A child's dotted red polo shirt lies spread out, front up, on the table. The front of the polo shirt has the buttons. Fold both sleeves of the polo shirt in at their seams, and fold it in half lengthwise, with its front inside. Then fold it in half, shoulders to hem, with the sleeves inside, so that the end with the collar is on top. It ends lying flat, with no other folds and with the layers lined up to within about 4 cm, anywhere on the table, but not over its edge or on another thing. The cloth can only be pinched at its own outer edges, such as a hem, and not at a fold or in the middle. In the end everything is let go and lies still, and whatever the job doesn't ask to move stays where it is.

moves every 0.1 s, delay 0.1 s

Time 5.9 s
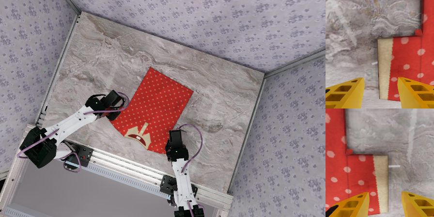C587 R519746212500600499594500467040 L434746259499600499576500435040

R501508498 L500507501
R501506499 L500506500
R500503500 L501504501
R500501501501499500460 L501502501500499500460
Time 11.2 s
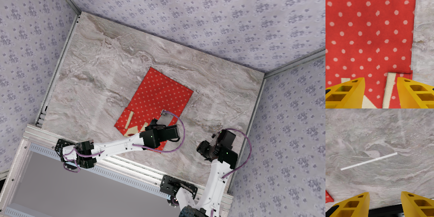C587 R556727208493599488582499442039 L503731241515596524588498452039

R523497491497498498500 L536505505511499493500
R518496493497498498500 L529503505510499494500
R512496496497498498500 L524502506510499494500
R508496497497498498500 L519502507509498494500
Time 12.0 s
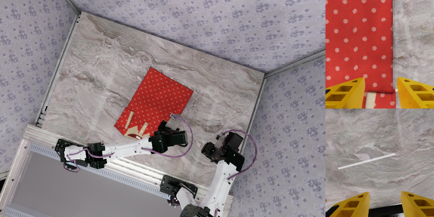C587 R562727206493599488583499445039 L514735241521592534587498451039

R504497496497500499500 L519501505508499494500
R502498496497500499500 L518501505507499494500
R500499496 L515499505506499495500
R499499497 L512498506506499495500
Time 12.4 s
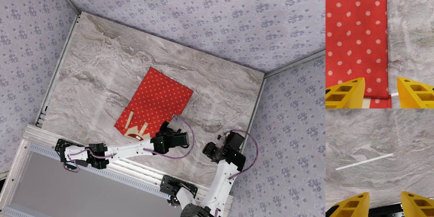C587 R563726206495599486583496445039 L517736240523590537587498450039

L511497506505499495500
L509497506505499496500
L508498505505499497500
L506499504504499498500
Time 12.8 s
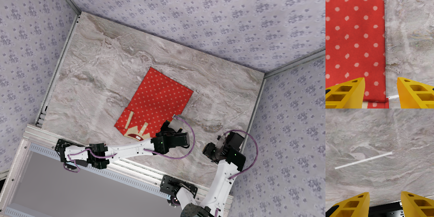C587 R563726205495599485583495445039 L518736241525589539587497450039

L505500502
L503500501
L502499501
L501498501
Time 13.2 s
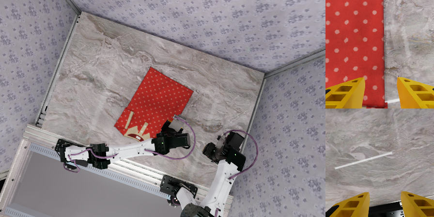C587 R563726205495599485583495445039 L519736242526587541587498451039

hold
hold
hold
hold
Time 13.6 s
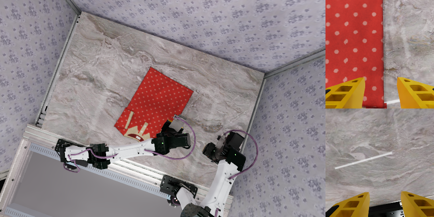C587 R563726205495599485583495445039 L520736242526587542587497451039

hold
L500509501499500499500
L500516501498500498500
L500517501
L497519500
L500515500
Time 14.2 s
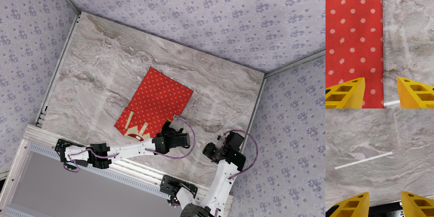C587 R563726205495599485583495445039 L520739242527587542587496451039

L498518499
L497518499497500500500
L496517499
L496516499
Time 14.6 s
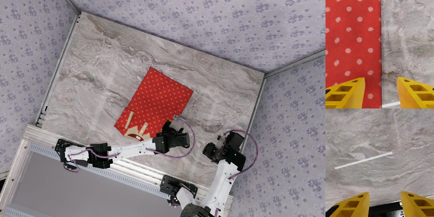C587 R563726205495599485583495445039 L521742242529586542587495451039

L496517498
L495519498497501501500
L495519498497501501500
L495517498497501501500
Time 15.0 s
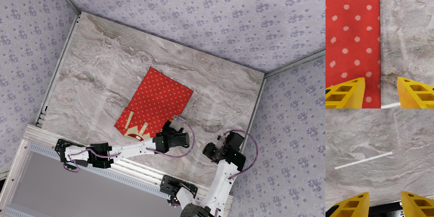C587 R563726205495599485583495445039 L521744242530586542587494451039

L496512498497501501500
L496510498497501501500
L495510498497501502500
L494510498497501502500
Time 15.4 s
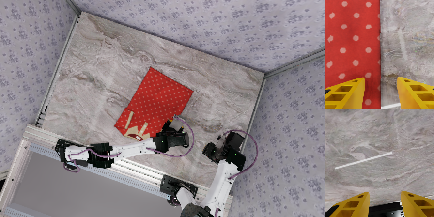C587 R563726205495599485583495445039 L521745242530585542587494451039

L494510498497500502500
L495509498497500502500
L497504500
L498502501
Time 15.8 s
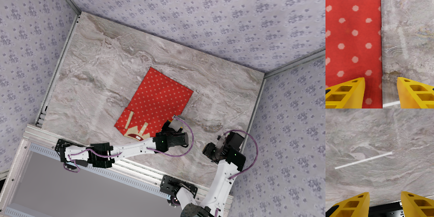C587 R563726205495599485583495445039 L521747241529587540587494450039

L498502501
L498501502500500501461
L498501501500500501461
L498501500500500501483
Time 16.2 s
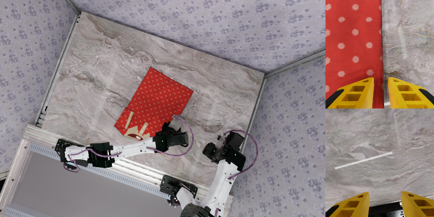C587 R563726205495599485583495445039 L520747241529587539587493451014

L498501500500500501489
L498501500500500501489
L499501500500500500489
hold
hold
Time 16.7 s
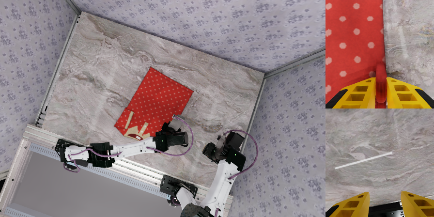C587 R563726205495599485583495445039 L520748241529587539587494451012

L501497500
L502497500
L502497500
L502497500
L502497500
L502497500
L502497500
L502497500
L501497500
L501497500
L501497500
L500498500
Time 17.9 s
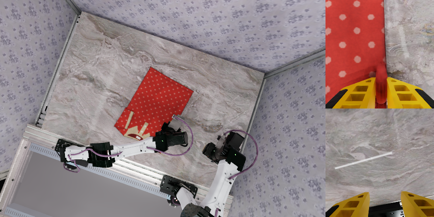C587 R563726205495599485583495445039 L520748241529587539587494451012

L500498500
L500498500
L501497500
L501497500
L501487500
L500478500
L498464502
L495450503
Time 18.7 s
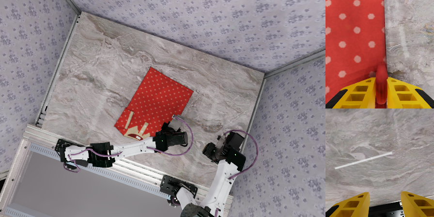C587 R563726205495599485583495445039 L520748241528587539587494451012

L490439506
L485433509
L484440510
R494499502502497501500 L479446511499501498490
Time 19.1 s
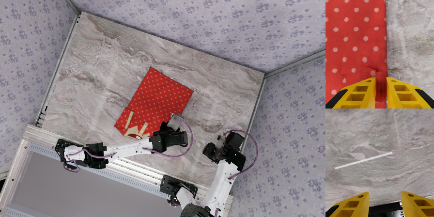C587 R563726205495599485583495445039 L518736243529587539587493452012

R489499503504494502500 L475452512498502498490
R487498502504494502500 L473459510498502499490
R477499504506489504500 L470463512498502498490
R470500506508486505500 L467468512498503498490
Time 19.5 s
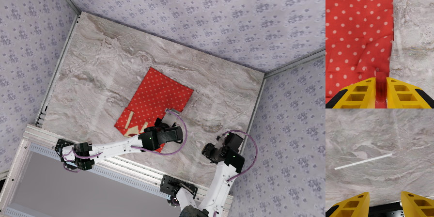C587 R561725205496599487585496447039 L512722248533586539588488454012

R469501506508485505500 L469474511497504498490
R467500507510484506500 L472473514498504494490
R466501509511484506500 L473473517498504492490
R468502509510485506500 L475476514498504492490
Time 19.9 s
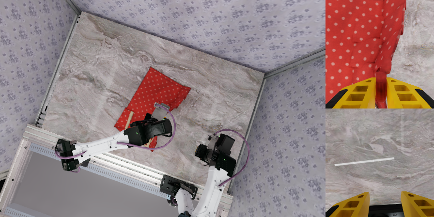C587 R552724206494600494591503459039 L500717252533588536588486455012

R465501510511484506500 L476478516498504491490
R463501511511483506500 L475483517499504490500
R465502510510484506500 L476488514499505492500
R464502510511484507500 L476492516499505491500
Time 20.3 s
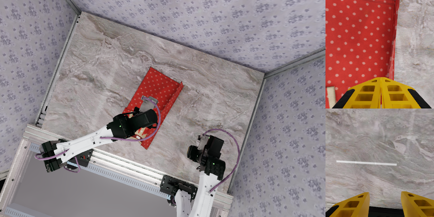C587 R542723208491600502596509474039 L488714258537587533588479456000

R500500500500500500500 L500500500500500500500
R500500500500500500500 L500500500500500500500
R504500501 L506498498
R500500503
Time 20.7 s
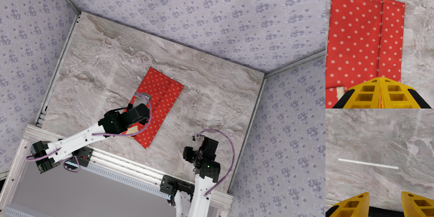C587 R538723208489599505597512480039 L484713261539586532587477457000

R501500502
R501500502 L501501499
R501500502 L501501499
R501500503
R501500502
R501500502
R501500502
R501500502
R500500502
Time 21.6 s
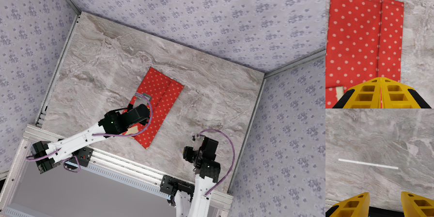C587 R538723208489599505597512480039 L484713261539586532587477457000

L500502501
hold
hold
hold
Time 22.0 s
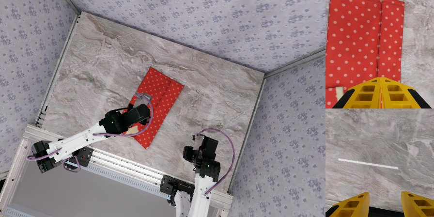C587 R538723209489599505597512480039 L484714261538587532587477457000

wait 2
L506511498503501504540
L512523496505502507540
L515534495507503510525
L514535494507504509500
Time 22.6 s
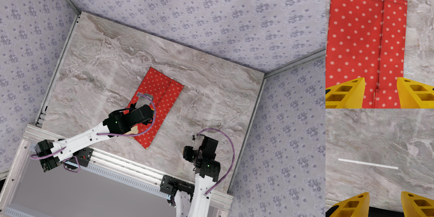C587 R538723209489599505597512480039 L486718261534588534588482456039

L512527498507503506500
L512516503508502503500
L511508504507502501500
L510508503506502500500
